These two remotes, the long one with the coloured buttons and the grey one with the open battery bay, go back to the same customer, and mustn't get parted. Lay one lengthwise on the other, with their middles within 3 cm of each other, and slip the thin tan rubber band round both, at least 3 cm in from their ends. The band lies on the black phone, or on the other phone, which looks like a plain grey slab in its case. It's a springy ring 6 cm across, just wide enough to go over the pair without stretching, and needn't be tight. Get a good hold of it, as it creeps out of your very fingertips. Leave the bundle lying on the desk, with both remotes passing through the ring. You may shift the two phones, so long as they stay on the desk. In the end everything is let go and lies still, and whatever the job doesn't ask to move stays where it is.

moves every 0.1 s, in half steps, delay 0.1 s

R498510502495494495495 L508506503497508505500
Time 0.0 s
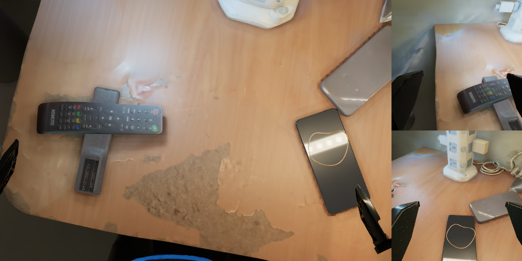C583 R561666256460524589592504540082e548674192 L428672272537528589593497462082e435680206

R495518505492488489495 L519512505495516509500
R495528507488482484488 L527516508492524513500
R495530507487480480491e530472482 L530518510492526515500
R495532507485478480495e534468481 L530518510490526516500
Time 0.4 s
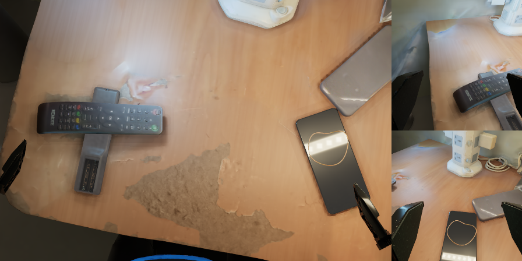C583 R560670256455532583588500548070e551672192 L432674273545533583588501452082e433679207

R493530507487478482491 L529520508490526516500
R489526512490478483491 L529518508492526515500e474480500
R495530509489480481494 L527518508492526515500e474478502
R497530506487478480490e532472500 L532516510492528515495
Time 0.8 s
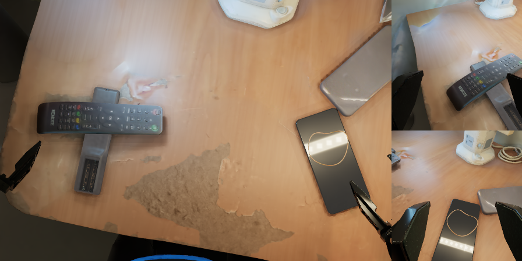C583 R558674258449541575582497558061e555668190 L436678273553542574580505441082e430677207

R497530506487478480491e534468499 L532516510494528513495
R497530506487478480495 L530516510494526513500
R493528509492480483490 L528518510492526515500
R497530508489480481491 L526518511492526517500
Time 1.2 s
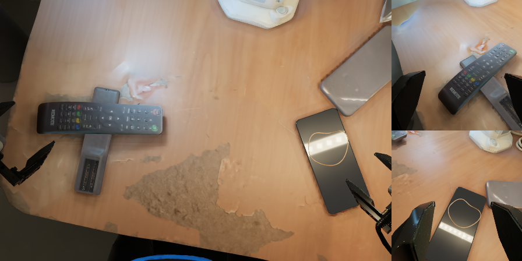C583 R557680259444554563572494569049e561664191 L441681275561550561568508427078e426673210

R499530506489480479495e528474514 L526518511492526515500
R499530506487480480491e530470514 L525520509492526515500e479474521
R499528506489480479491 L523518509492526515500e477472521
R497526508489480481495 L525518509494526513500
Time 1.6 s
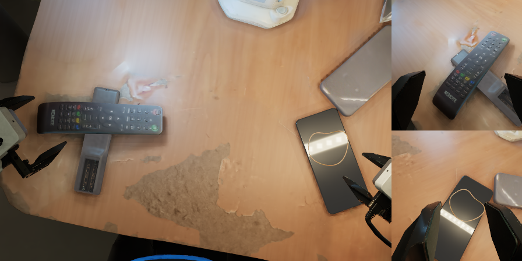C583 R557685259444564552563492577039e564661194 L444685276564559549556509418078e424671214

R499528508489480479490 L528516512493524511495
R501528508489480479491 L526518511494524513495
R501530506489480479495e522476527 L521518509494524515500
R503528506489478479491e522474529 L519520509492526517500
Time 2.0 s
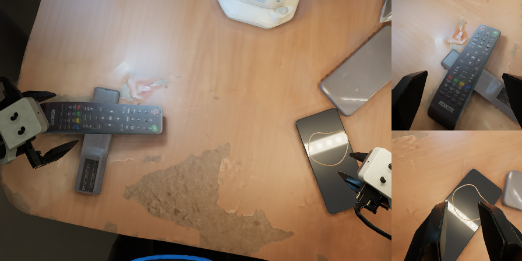C583 R556690260445573540552493585028e567658198 L449688277566566536542508410074e422667219

R503528506489478479491 L519520509492526517500e491474538
R501526508489480481494 L517522510492524517500e493472537
R505518505494488485500 L511514507495516509500
R507516505494488485493 L515512506497514506500
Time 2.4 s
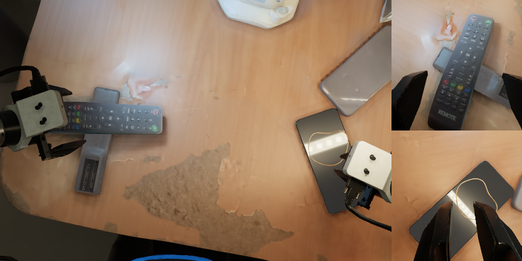C583 R555696261448581527539495592019e570655203 L453693278563574521525506403073e421664225

R507516505494488485493 L511510509497514508500
R505516507494484483500 L512510511497518510500
R505518505494486485500e510484527 L510512511497516510500
R507510507496490488500e509482521 L507506509499512506500e499482520
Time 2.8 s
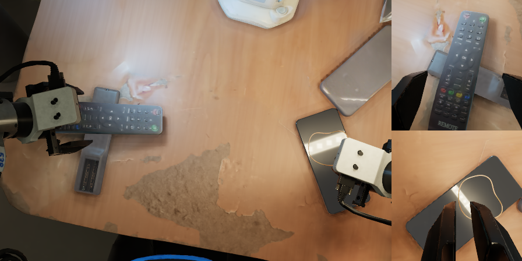C583 R554699261452586518532497595013e571654207 L455696279561578512516503401073e422663229

R507508507497490490500 L505504509501510506495e498480518
R501506508497492492500 L505504507499510504495
R503508510497490490500 L510504511501510504500
R507508507498490488500 L506502511501510504500
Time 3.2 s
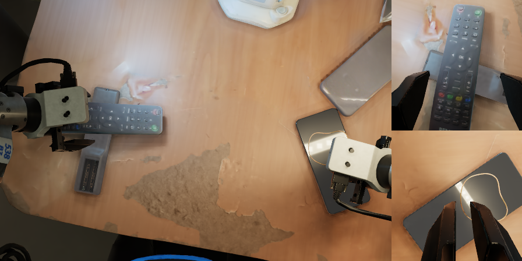C583 R554701261455588513527499596013e572653210 L456698279559580507510501400069e422661232

R511506509498492488500 L506502511501510506500
R511504507498492488500 L504500512501508504500
R509502509499492490500 L504500512501508504500e500484518
R509502509499494492500 L502498512503506504500e498482514
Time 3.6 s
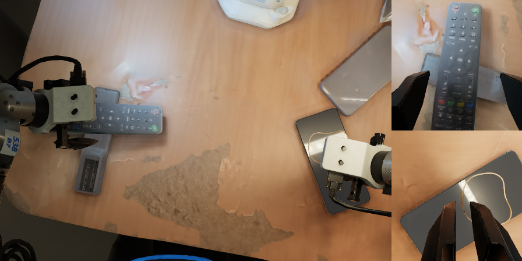C583 R554704261458590508522502597013e572653212 L457700279557582501504499400069e424661235

R509502509501496492500 L503496510
R510502511503498494500e503488510 L503498510
R508502511503498494500e503488510 L502496514504502499500
R506502511503498495500 L502496514
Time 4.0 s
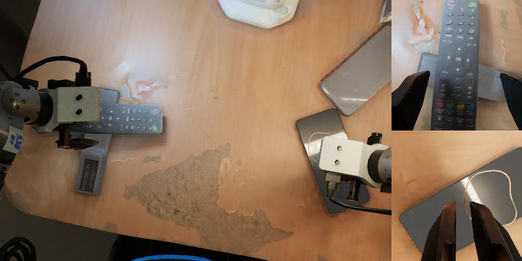C583 R555706261461592505520503598013e572653214 L457702279555583499501498400069e424660236

R502502512504496497500 L504498514
R506500511 L502498514504502501500
R506502513503498495500 L502498514e502488512
R506500511 L502496514e499486510
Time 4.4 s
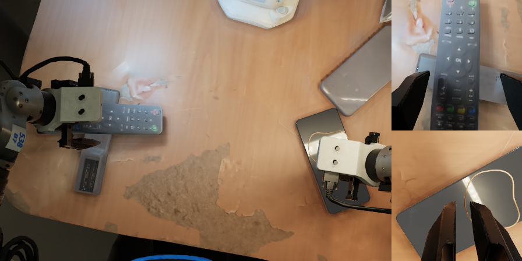C583 R555707260461592504518504598013e572653214 L457703279554584497499497400069e424660237

R506498511 L502492512
R508494511 L504488512
R506494511 L500484516506500497500
R506492513 L500482516506500497500
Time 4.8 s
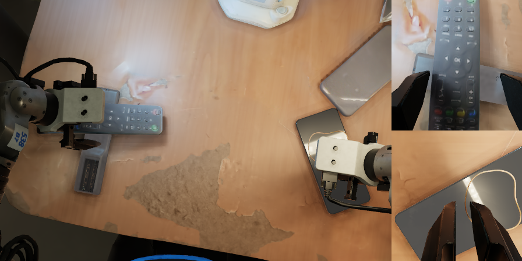C583 R555707261462592503518504598013e572653215 L457705278554584496498497400069e424659237

R506494511 L500484516506498497500
R503494508 L501488510
R503496504 L499490508
L501494506
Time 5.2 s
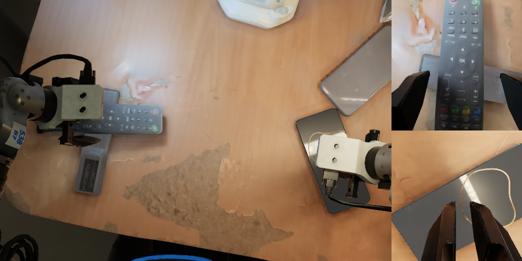C583 R555707262462593505518502598013e572653215 L457703280555584498498498400069e424659238

L501496504
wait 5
R500502500 L500504500501502504500
R500504498 L500508500501502506500
R500506498500498500500 L500512498501502508500
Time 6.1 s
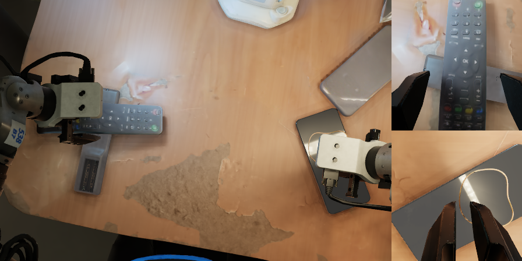C583 R555707262463593505518502598013e572653215 L457703281554584499499499400069e424659238

R499506496 L501518496499502508500
R497506496 L501516496499502508500
R497508496 L501516496499502508500
R497508496 L500514498501502508500
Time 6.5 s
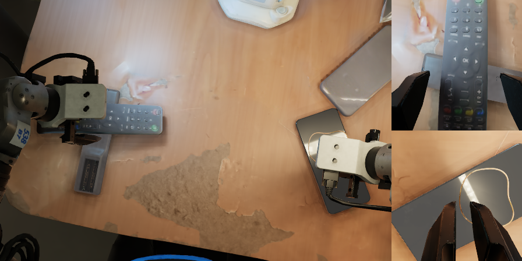C583 R555707262463593505517501599013e572653215 L457704280551586499498499400069e425659238

R497510496 L502516498499502508500
R497512496498498502500 L502516498499502508500
R497512496 L502516498499502510500
R498510498 L500516498499502510500
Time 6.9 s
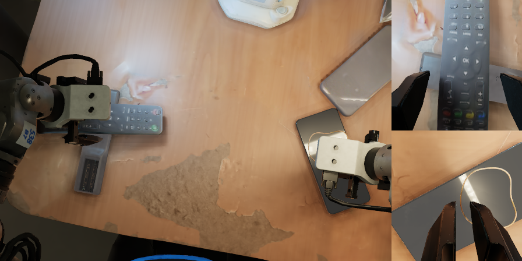C583 R555708261463593505517502599013e572653215 L457706280547588498498499400069e425659239

R498508498 L500514498501502508500
R496510499 L500514498501502506500
R496510499 L500516498501502506500
R496510499 L499518496499502506500
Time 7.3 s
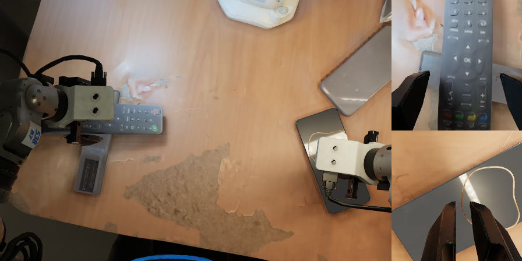C583 R555709261463593505516502599013e572654215 L458708281545589499497500400069e426660239

R498508500 L499518496499502506500
R496510501 L497516496
R496510501 L498516498
R496512499 L500512498
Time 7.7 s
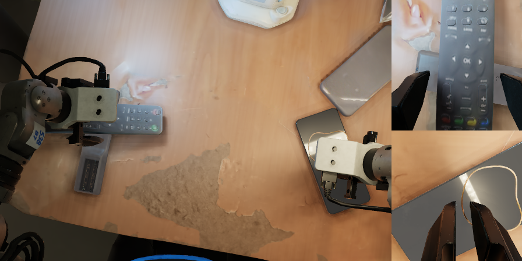C583 R555710261463593505516502599013e571654215 L458709281543590499497500400069e426660239

R498510500 L499510496
R496510499 L499506496
R496510501 L499506496
R496510499 L499506496
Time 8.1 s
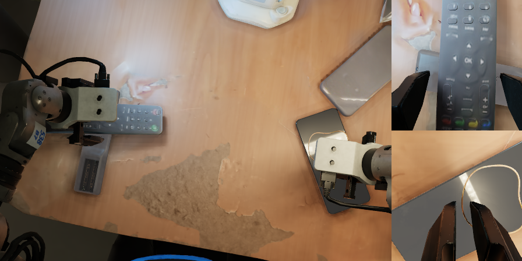C583 R555711262463593505516502599013e571655215 L458710281543590499497500400069e426660240

R496512499 L499506496
R500500500 L500500500500500500500
R500500500500500500500 L500500500
hold
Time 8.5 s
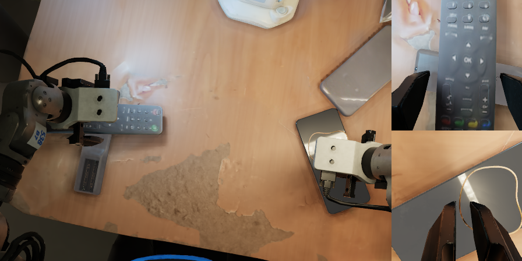C583 R555711262463593505516501599013e571655216 L457710281542591498497500400069e426660240

hold
R500502498500500500487 L500500500500500500469
R500502498500500500487 L500500500500500500469
L500500500500500500480
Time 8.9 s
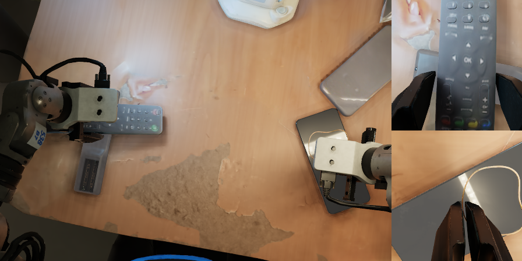C583 R555711262463593505516501599001e571655215 L457710281542591498497500400052e426660240

L500500500500500500486
L500500500500500500486
L500500500500500500486
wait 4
R498498500 L508490499
R498496498498502500500 L514480500
R498494498498504500499 L518472500
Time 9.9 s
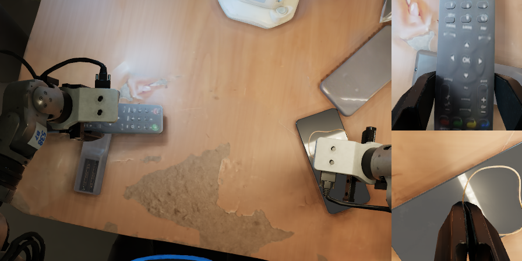C583 R555711262463593505516501599001e571655215 L458709280542591498497499400052e426660240

R498494500 L515472504
R496494501500506502500 L519476503
R494494503500508502499 L525480503
R492494503501510504500 L533482502
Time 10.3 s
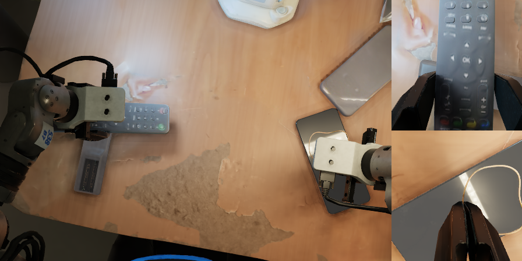C583 R555711261464593506519501598001e571655215 L461706280542591499497500400052e427660241

R490494503501510504500 L536484499500498500490
R490494503501512504499 L534486499
R488494504501512504500 L532486500
R488496504501510504499 L524488501
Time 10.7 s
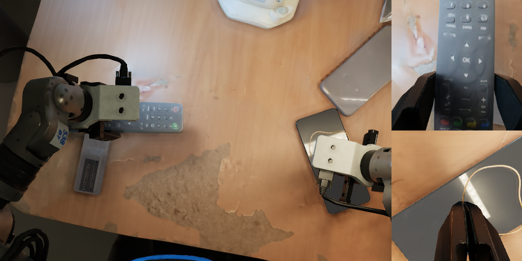C583 R555711262464593508524501597001e571655214 L467704280543590498498499400052e428660242

R488498502501508504500 L524492501
R488498502501510504500 L527492502502498502490
R488498502501512504499 L533492502
R488496504503512504499 L533492502
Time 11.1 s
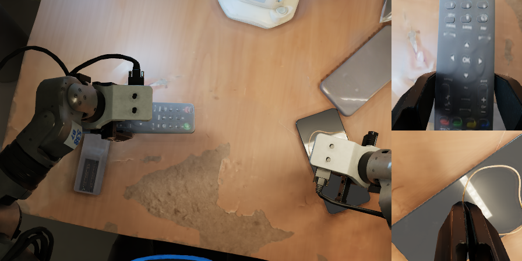C583 R554711262464593510530501595001e571655213 L472702279543590498499499400052e431660244

R488496504503512504500 L533494502
R486496504501512506499 L533494502502498502490
R486498502501512506499 L533494502
R490498501501508504500 L523494503
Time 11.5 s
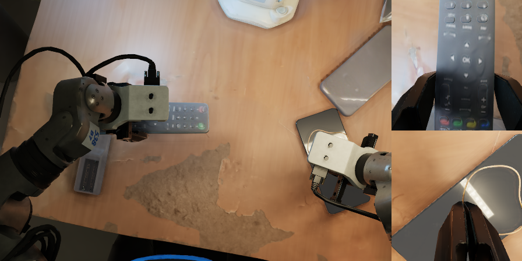C583 R553711262465593513537501593001e571656213 L478702279543590498500499400052e434661247

R490498501501508504500 L523496503
R488496504501510504500 L527498504
R486496504501512504500 L535498503502498502490
R488498502501512504500 L533500504
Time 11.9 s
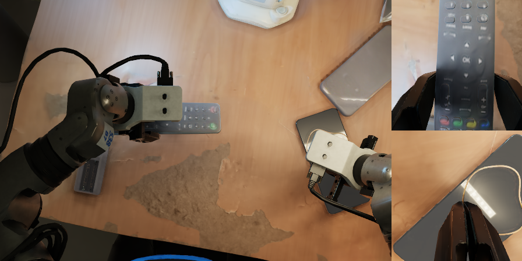C583 R552710262465592516543501590001e570657212 L483701279543590499500498400052e437662249

R488498502501512504500 L531502504
R488498502501512504500 L531502504
R488498502501512504500 L531500504
R490498499501508504499 L519500503
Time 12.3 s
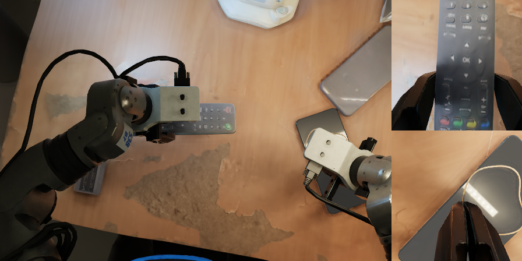C583 R551711262466592519549500587001e570658211 L489702278543590499501498400052e442663251

R488498502501508504499 L519506503
R488498502501510504499 L521512505504498501490
R486498502501514504499 L529514504
R486496504501514504499 L527516504503498504490
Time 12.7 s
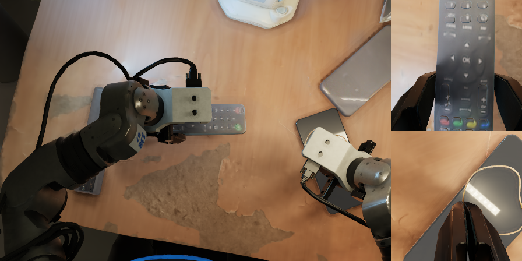C583 R550711262467592521555500584001e569659211 L493703279544590500502499400052e445664251

R486498502501516504500 L527520502
R488498502501512504499 L521516503503498504490
R484496504503516506499 L513520504
R484498502501520504499 L507526505
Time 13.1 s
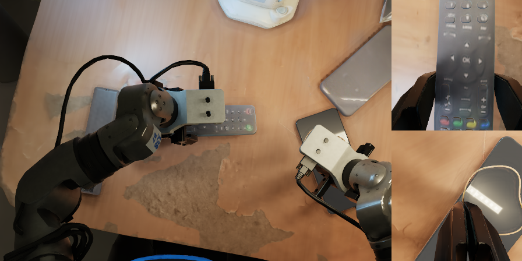C583 R549711263468592525562500579001e568661211 L497706279543590500504499400052e449666251

R480498503501524506499 L504532501
R486498502501518504499 L505522503
R483496506503524504499 L504518501
R481496507503530504500 L504516501
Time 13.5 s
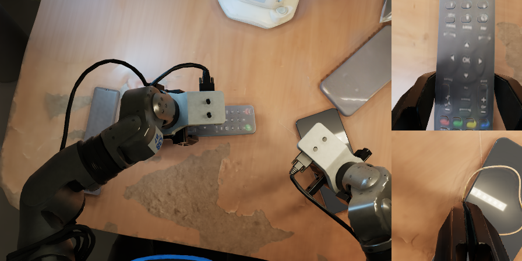C583 R547711263471591529571501571001e566664210 L497711279542591501504499400052e449668251

R477498507503538506499 L504514499
R481498507503540504499 L502508500
R483500506502538502500 L504504499
R485500506502534500500 L504502499
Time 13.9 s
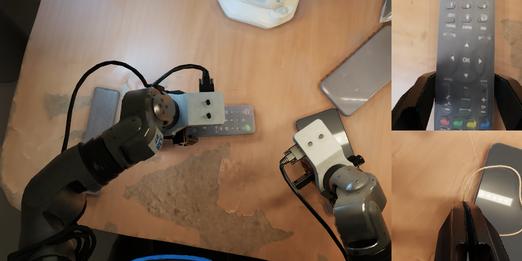C583 R543711264476590537586502551001e560671211 L497713279542591501504499400052e450668250

R489502506502526500500 L504500499502502502516
R488504504502518502499 L504500499502502502516
R490504499500508502499 L502488502502502502513
R488504500 L502476502
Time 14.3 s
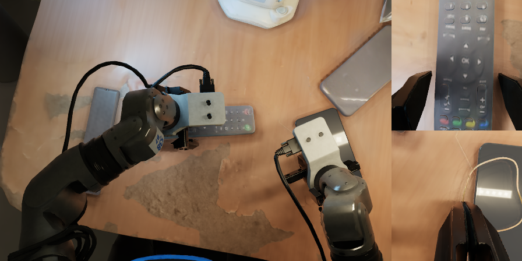C583 R543711265483590541592500539001e556675212 L497713279542591501504499400066e450668250

R488502498 L502474502
R488502498498498502514 L497474505502496498500
R488502498498498502512 L495470507502490498500
R488502500500498502509 L493464511503486495500
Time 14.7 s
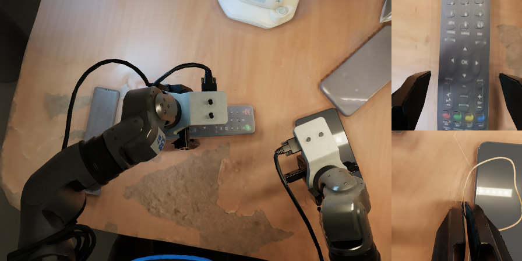C583 R543711265483590541593500537007e555675212 L497709279542591502505500400067e450667251

R492498501 L495470509503488495500
R494498503 L489474512503484494500
R496498501 L484474512505480493500
L478474513505474493500
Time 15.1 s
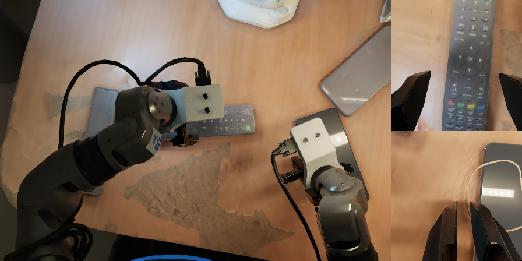C583 R542712265483590541592501538012e554675212 L496704281544589508514502401067e448667251

L481480511505480493500
L479484509505480493500
L473488510507478493500
L467486511507472493500
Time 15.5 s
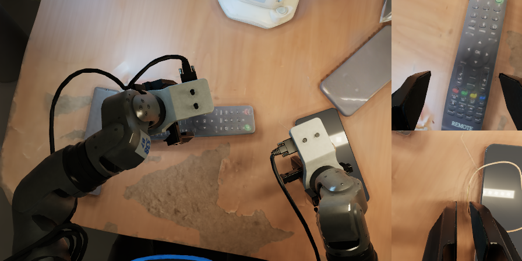C583 R542711265482590541592501538012e554675212 L493702281546587515525503403067e446668249

L473488512507478495500
L471490510507478495500
L467492509507478495500
L463492507507474493500
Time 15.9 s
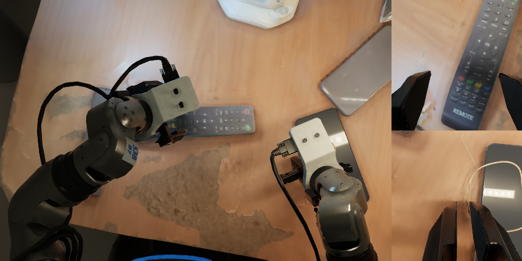C583 R542711265482590541592501538012e554675212 L488701282547585524539505408067e443671245

L473492508507480495500
L471494506507478495500
L466494505507476495500
L462496501507472493500
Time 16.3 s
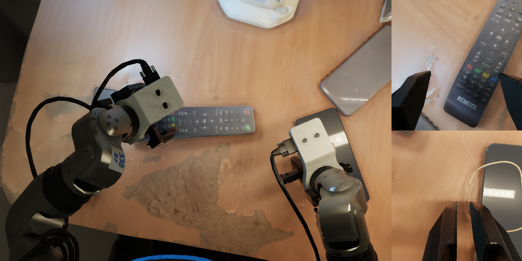C583 R542711265482590541592501538012e554675212 L484701282546582533551506414067e442674241

L470494504507480495500
L472496502507480495500
L472496500507478495500
L465498499507474495500
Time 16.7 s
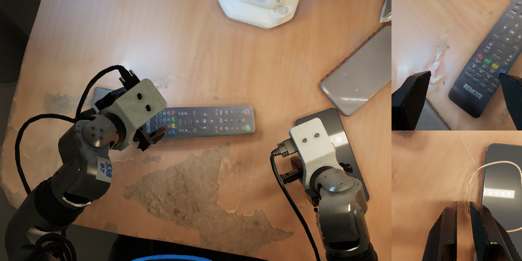C583 R542711265482590541592501538012e554675212 L480701282545580540560507420067e441676237

L472496500507480495500
L471498498507480495500
L471500496507478495500
L467500496509476495500
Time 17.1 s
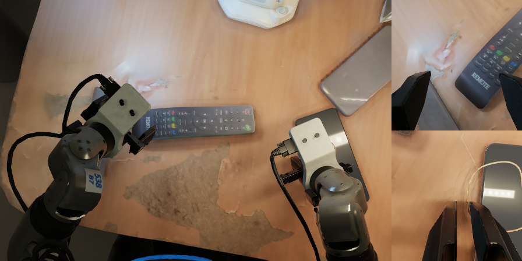C583 R542711265482590541592501538012e554675212 L475701281541576550572507431067e441680230

L473500498507480495500
L473500496507480495500
L473500494507480495500
L468502490507476495500
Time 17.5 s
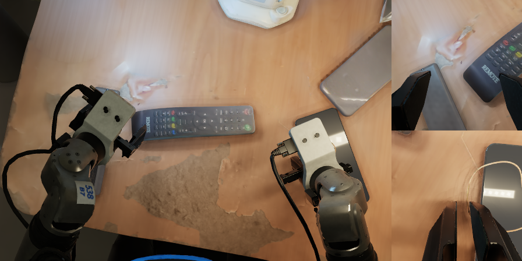C583 R542711265482590541592501538012e554675212 L471701281537573557580506440067e442682225

L477500495506482497500
L479500493505482495500
L477502491505482495500
L476504487505482495500
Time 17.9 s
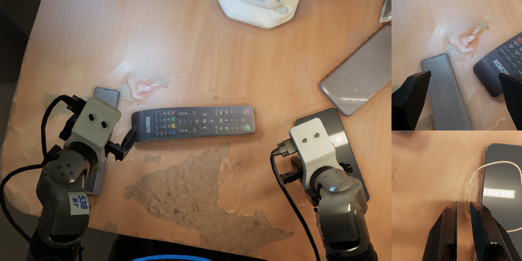C583 R542711265482590541592501538012e554675212 L466702280532571563587505451067e444684220

L477502491508482497500
L487502492506488497500e525508474
L489502491504490497500e527508476
L488504489504490499500
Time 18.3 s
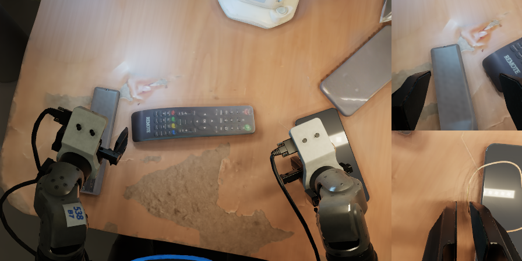C583 R542711265482590541592501538012e554675212 L463702279527567569592503461067e447686214

L488506487502490500500
L492504489504492497500
Re508494501 L493502491504492497500
Re510494501 L494504489502492498500
